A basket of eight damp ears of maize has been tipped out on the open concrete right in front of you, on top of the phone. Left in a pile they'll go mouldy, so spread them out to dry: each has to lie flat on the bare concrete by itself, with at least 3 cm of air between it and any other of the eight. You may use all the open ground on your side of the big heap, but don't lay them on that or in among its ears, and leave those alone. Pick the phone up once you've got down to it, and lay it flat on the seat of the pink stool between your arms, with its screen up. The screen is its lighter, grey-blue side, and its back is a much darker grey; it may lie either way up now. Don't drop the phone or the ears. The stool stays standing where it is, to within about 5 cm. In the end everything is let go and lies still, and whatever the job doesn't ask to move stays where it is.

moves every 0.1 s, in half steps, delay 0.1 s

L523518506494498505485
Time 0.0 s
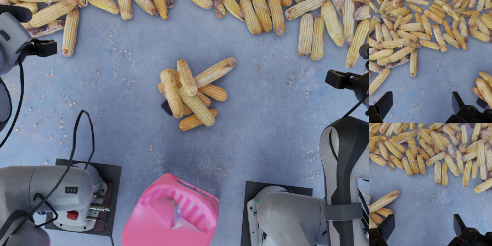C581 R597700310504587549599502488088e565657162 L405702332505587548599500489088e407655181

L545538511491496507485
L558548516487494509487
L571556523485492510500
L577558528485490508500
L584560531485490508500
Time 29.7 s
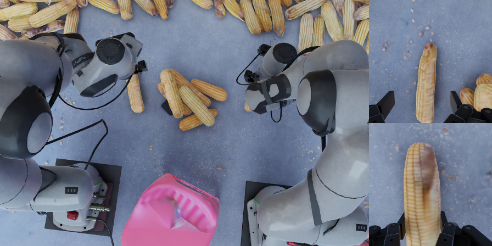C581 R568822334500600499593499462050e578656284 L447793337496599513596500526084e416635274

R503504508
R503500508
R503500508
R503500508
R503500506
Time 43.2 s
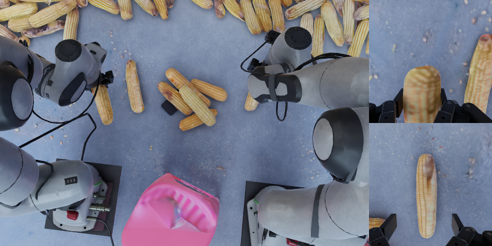C581 R568795335500600499593500464084e578639263 L419805328499600498595502530053e405639281

L498560516
L502552520e527544561
L504546522e530540553
L506542519
L504538518
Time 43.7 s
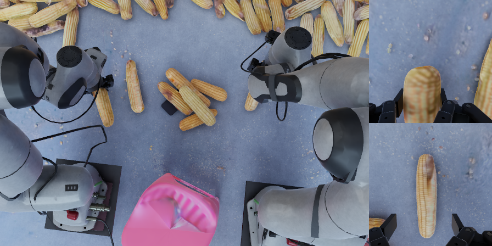C581 R568795335500600500593500464084e578639263 L418814328500600498595501530053e408646292

L502536518
L498534518
L498534518
L498534518
L500528516
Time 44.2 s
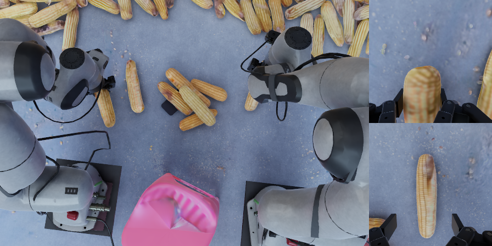C581 R568795335500600500593500464084e578639263 L419818328500600498595501530053e410649296

L500522516
L500516516
L498512516
L498510516
L498510516
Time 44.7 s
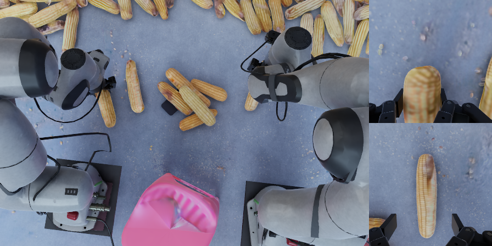C581 R568795335500600499593500464084e578639263 L419820328500600498595501530053e411651298

L499510512
L501510508
L500506504
hold
hold
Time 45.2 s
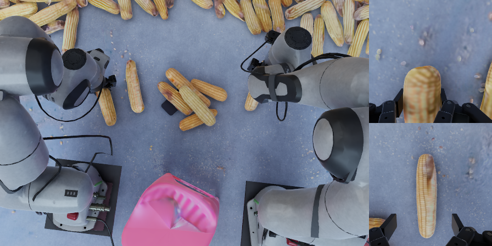C581 R568795335500600499593500464084e578639263 L419822330500600500595500530053e412652299

hold
L500496498
L500496498
L500496498
L500496498
L500496498
L500496498
L500496498
L500496498
L500496498
L500496498
L500496498
L500496498
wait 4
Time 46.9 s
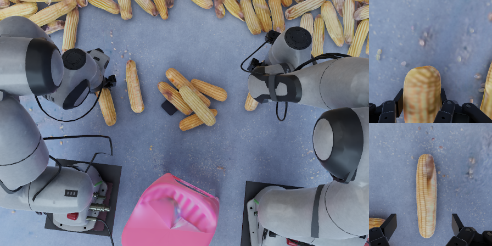C581 R568795335500600500593500464084e578639263 L419821330500600500595500530053e412652299

hold
hold
R481480494500486500493 L500500500500500500531
R464458486500470500493 L500500500500500500531
R439456474500460500495 L500478500500500500531
R421462462500456498500 L500458500500500500524
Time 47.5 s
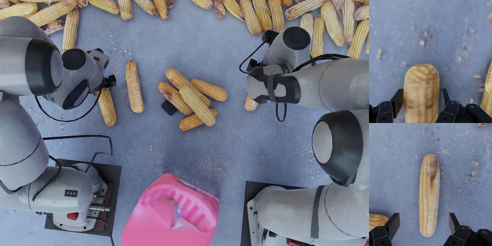C581 R566793335500600501596501472077e577638262 L418821330500600500595500530064e412651298

R433474461498464498500 L500456496500500500515
R435486459496466498500 L497434494498500502505
R440494462496466498500 L497418492
R442496466496466500500 L497412492
R438498466496466500500 L493402493
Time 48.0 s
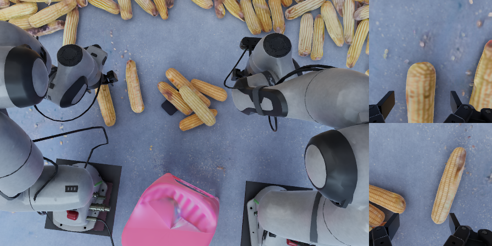C581 R551789329500600501600500498077e572635256 L419810331501600501595499531083e408643288

R434498469498466500500 L491398491
R433498471498466500500 L493398489
R424498468498462498500 L495426488
R418496467500458498500 L497454488
R433496473500464498500 L499480490
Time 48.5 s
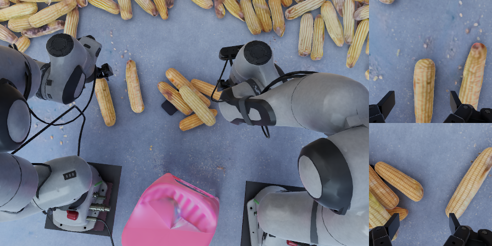C581 R539790323499600500599501517077e569635255 L418795331500600501595500532083e407634271

R433498473500462498500 L505496493
R431498473500458498500 L508504497
R443498478500464498500 L508504499
R437502477500464498500 L508504501
R439506478500466498500 L506504503
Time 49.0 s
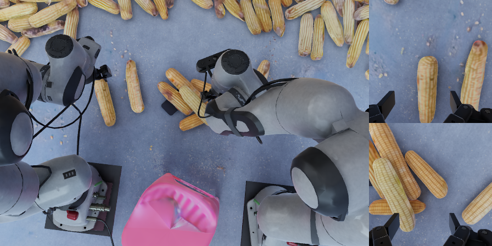C581 R525790317499600501591500541077e566635254 L418793329499600500595501531083e409632267

R442508480500468498500 L505504506
R452508485498474500500 L503502506
R459514490498476500500 L503502506
R465520496498478500500 L503504506
R468524499498480500500 L502504504
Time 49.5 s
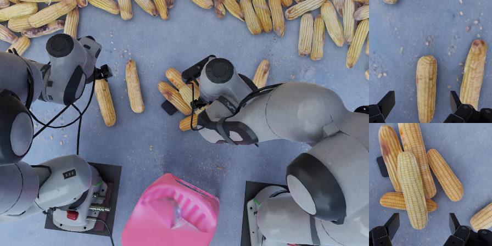C581 R518790312501600501583499555077e564635254 L418793330499600500595501531083e409632267

R466524504498484502500
R467522508498486502500
R467520512498488504500
R467520512500488504500
R469520511500488504500
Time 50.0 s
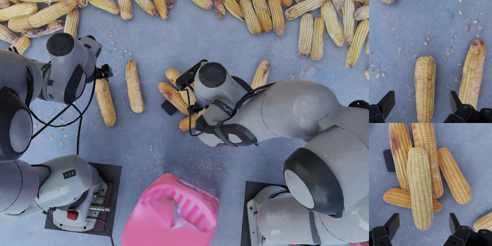C581 R515792310501600500579499561077e563636256 L419794330500600500595500531083e408633268

R473518513500490504500
R475514515500494504500
R480512518
R482510518
R484508518
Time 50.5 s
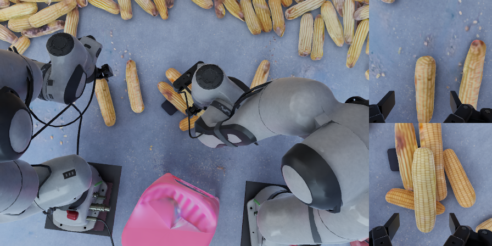C581 R513794309501600500576499564077e562637258 L419794330500600500595500531083e408633268

R482508518
R485508514
R489506509
R494504505
hold
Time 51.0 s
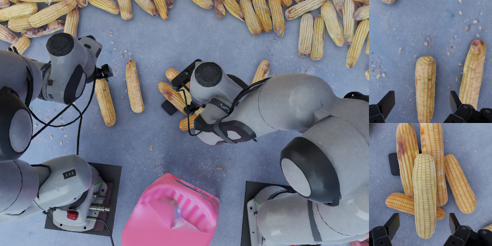C581 R511795312500600500576500566077e562638261 L419794330500600500595500530083e408633268

hold
hold
R502498500
R502498500
R502498500
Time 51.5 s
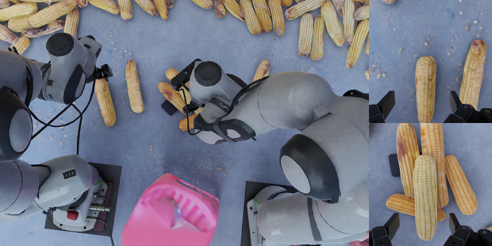C581 R511795312499600500576500565077e562639262 L418794330500600500595500530083e408633268

R502498498
R502498498
R502498498
R502498498
R502498498
R502498498
R502498498
R502498498
R504498498
R504498498
R502498498
R502526500
R502550500
R500560498
R493570495
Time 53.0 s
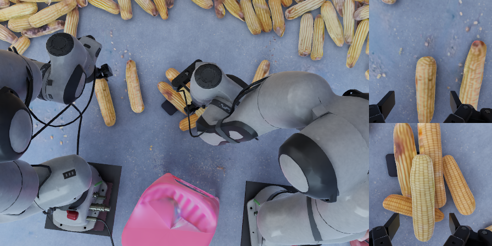C581 R512798312500600503576498565077e561640263 L418794330499600500595501531083e408633268

R490568497
R488564503
R487556507
R489544511
R489540511
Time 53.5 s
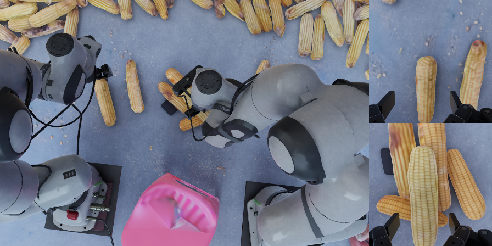C581 R512806310500600501576499565077e559644269 L418794330499600500595501531083e408633268

R491536511
R491536511
R491538509
R493540509
R493538509
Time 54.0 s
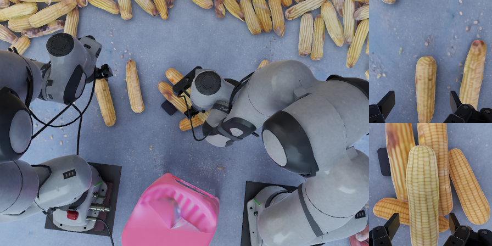C581 R512809311499600502576499565077e557646272 L418794330499600500595501531083e408633268

R493532509
R493526509
R495522509
R495520509
R495520509
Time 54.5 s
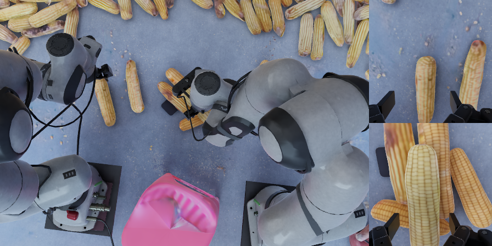C581 R512811311499600501576500565077e556648273 L418794330499600500595501531083e408633268

R495518507
R496514504
R498508502
hold
hold
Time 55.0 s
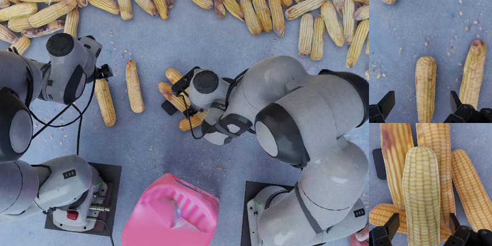C581 R511814312499600500576500565077e555650276 L418794330499600500595501531083e408633268

R502496500
R502496498
R502496498
R504496498
R504496498500500500460
R504496500500500500460
R504496498500500500460
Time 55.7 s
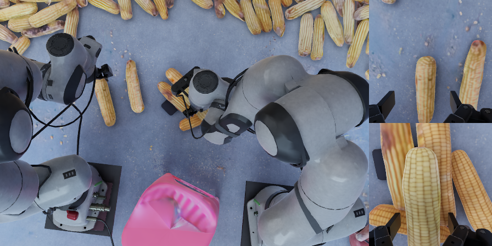C581 R511814312499600500576500565069e555650276 L418794330499600500595501531083e408633268

R504496498500500500460
R500494496500498500460
R500496496500498500460
R500496496500498500460
R500496496500500500460
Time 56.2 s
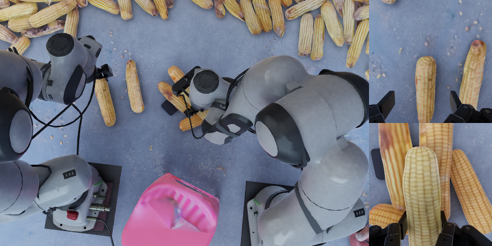C581 R511813312500600501576500565049e555650275 L418794330499600500595501531083e408633268

R500496496
R500496496
R500496496
R500496496
R500466496
R502434498
R515412529498498500490
R535398561498494498490
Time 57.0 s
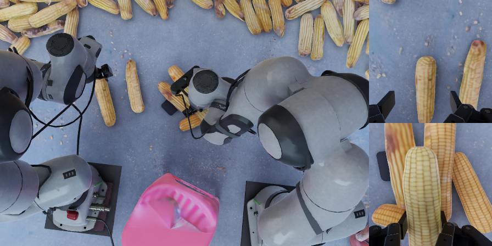C581 R509808312498600501576501565049e558648273 L418794330499600500595501531083e408633268

R549420585500492496490
R554448595500492496490
R546474594498492498490
R525492564494494501490
R517502565492494501490
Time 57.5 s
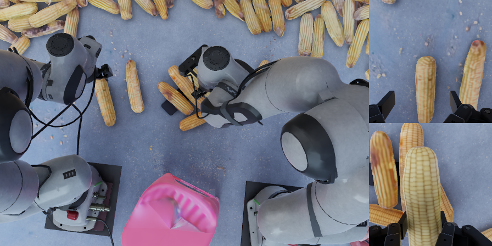C581 R518797327500600503574497567049e565643269 L418794330499600500595501531083e408633268

R514508571492492501490
R515510587492492503490
R512510571492494503490
R516514577492494503490
R519516580492494503490
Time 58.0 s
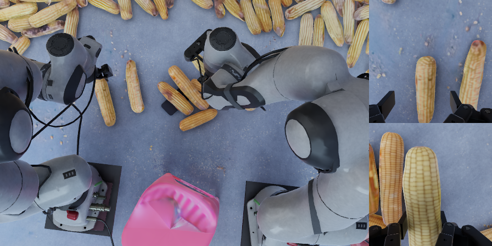C581 R523797339501600503571497570049e568645273 L418794330499600500595501531083e408633268

R522516590492494503490
R516514573494496503490
R518528574494494505490
R520540574492494503490
R523550582492492503490
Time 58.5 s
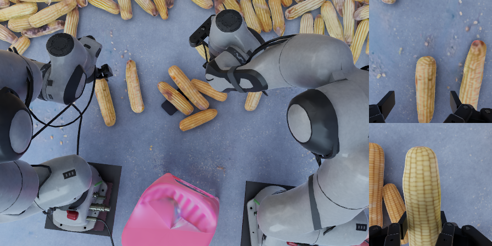C581 R527798352501600503569497572049e570651279 L418794330499600500595501531083e408633268

R522570576492492503490
R517584563494492503490
R511588547494492503490
R506584538494492503490
R501562532496494502490
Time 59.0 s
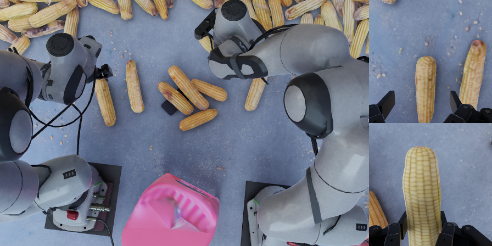C581 R531807361501600501567499574049e572659287 L418794330499600500595501531083e408633268

R499552528
R499544524
R500540520
R500540518
R500538516
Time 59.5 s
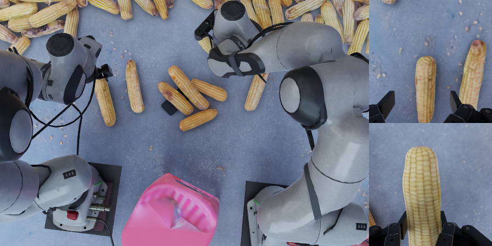C581 R531814362501600499566501575049e572665291 L418794330499600500595501531083e408633268

R500538516
R500538516
R500538518
R500532518
R502526516
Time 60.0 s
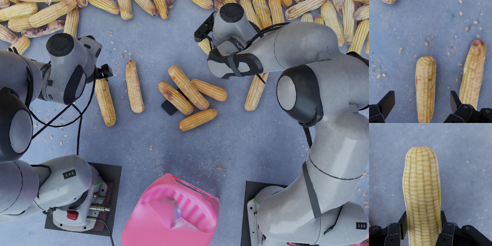C581 R531818362501600498566501575049e571667293 L418794330499600500595501531083e408633268

R502520516
R502518516
R502516516
R502516514
R501516512
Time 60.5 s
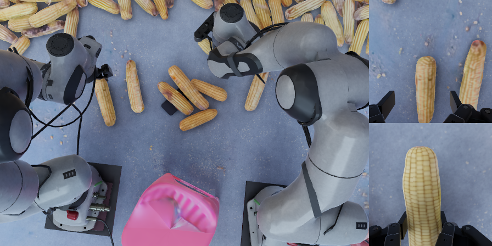C581 R531819363500600499566501575049e571669294 L418794330499600500595501531083e408633268

R501514508
R498508504
hold
hold
R500496500
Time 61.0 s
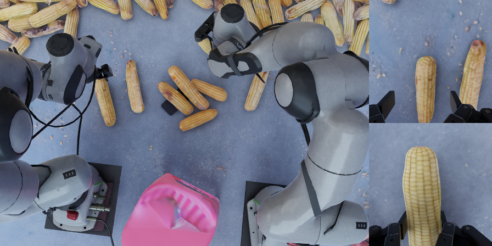C581 R531821364500600499565501576049e571671295 L418794330499600500595501531083e408633268

R502496498
R502496498
R502496496
R502496496
R502496496
R502496496
R502496496
R502496496
R502496496
R502496496
R502496496
R502496496
R502498496
R502498496
R502500496
hold
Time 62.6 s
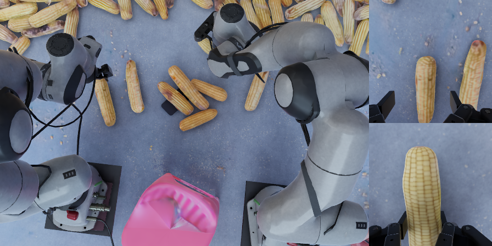C581 R531821364500600500565501576049e571670295 L418794330499600500595501531083e408633268

hold
hold
hold
hold
R500498502500500500527
R500498502500500500527
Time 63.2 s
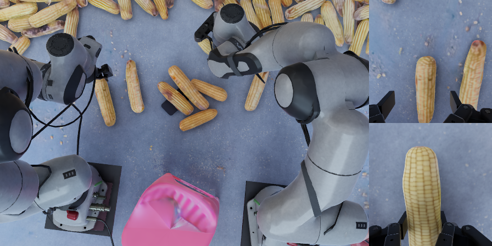C581 R531821364500600499565501576049e571670294 L418794330499600500595501531083e408633268

R500476502500500500527
R500456500500500500526
R495424494498502500517
R493398487494502503508
R466392465485508510500
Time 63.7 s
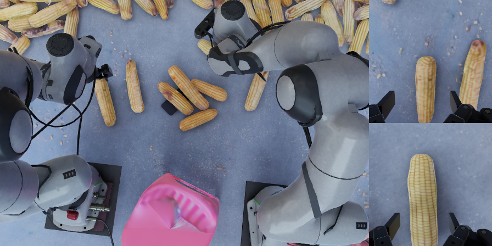C581 R531815366500600501565499576076e571667292 L418794330499600500595501531083e408633268

R444394448477510515500
R427426436474510517500
R416458433474510519500
R419484436476508519500
R419504438478508518500
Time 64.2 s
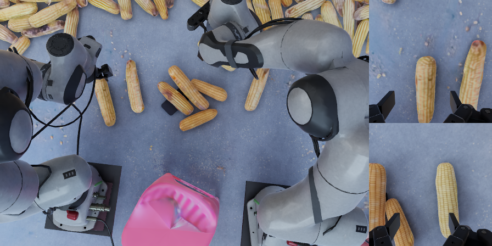C581 R520798359492599491570512571076e572658286 L418794330499600500595501531083e408633268

R422510444478510518500
R424514452480510518500
R440514466484508516500
R449520473486508516500
R455522479485508514500
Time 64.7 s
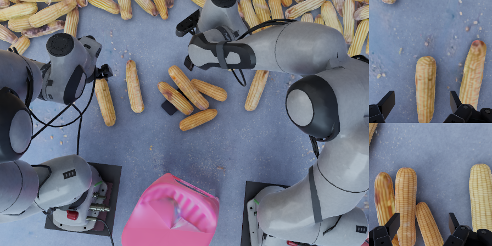C581 R507798349483597482571524566076e572658286 L418794330499600500595501531083e408633268

R458524480485508514500
R460522484487508513500
R461520490489508511500
R463516496491508511500
R464514498493508511500
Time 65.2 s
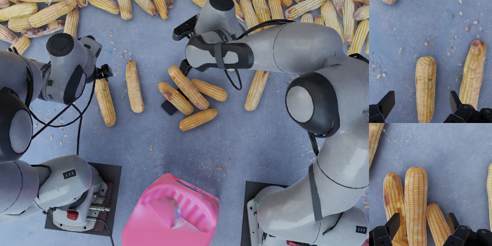C581 R503802345480595478572530563076e572661288 L418794330499600500595501531083e408633268

R464514500493508511500
R462514502493508511500
R466514506493508511500
R471512509495506511500
R473508513497506510500
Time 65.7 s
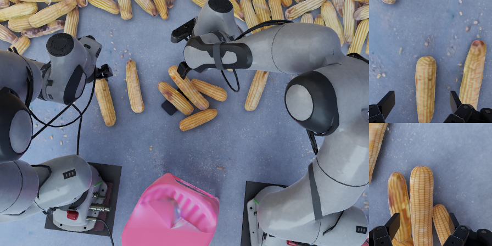C581 R502803342478594476572533561076e572662289 L418794330499600500595501531083e408633268

R475506515497506508500
R476506517497506508500
R473506515497506508500
R477506515499504508500
R485506510499504506500
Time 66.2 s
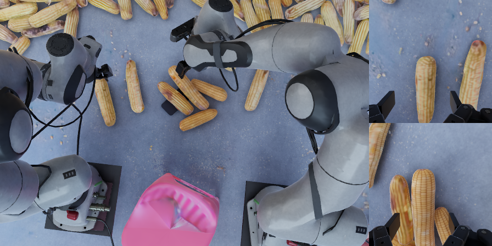C581 R500803343476594475572535560076e572663290 L418794330499600500595501531083e408633268

R492504505
hold
hold
hold
hold
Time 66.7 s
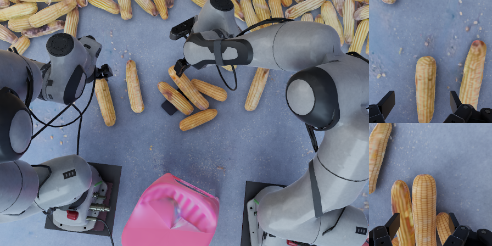C581 R498804344473593475572537558076e573665291 L418794330499600500595501531083e408633268

R502498498
R504498500
R504498500
R504498500
R504498500
R504498500
R504498500
R504498500
R504498498
R504498498
R504500498
R504500496
R504502496
R504502496
R504502498
R502500498
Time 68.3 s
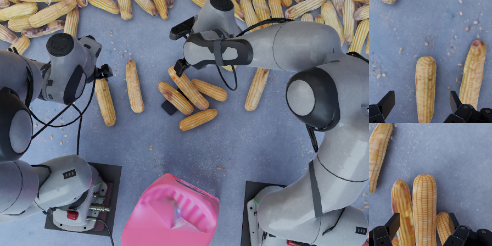C581 R498804344473593475572537559076e573665291 L418794330499600500595501531083e408633268

hold
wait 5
R491526493
R485546488
R478558484
R474562485
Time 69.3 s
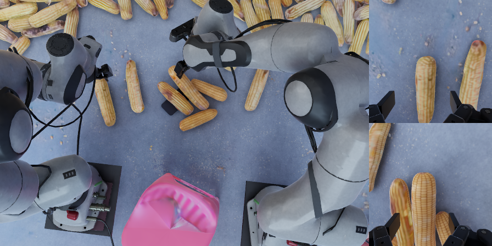C581 R498806343474593475572536559076e572665291 L418794330499600500595501531083e408633268

R477552490
R479546494
R484540498
R484536502
R484536502
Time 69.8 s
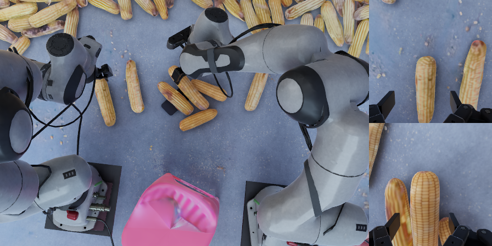C581 R496813340474593475572536559076e570668293 L418794330499600500595501531083e408633268

R482534502
R482534502
R482534502
R482530504
R485526508
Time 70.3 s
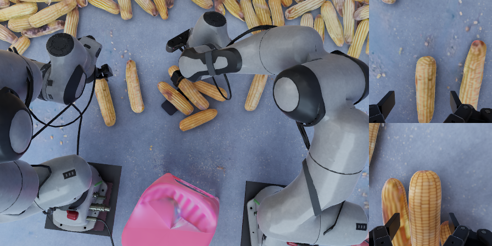C581 R495816338474593475572536559076e568670294 L418794330499600500595501531083e408633268

R487520509
R487518511
R487516511
R487516511
R489516509
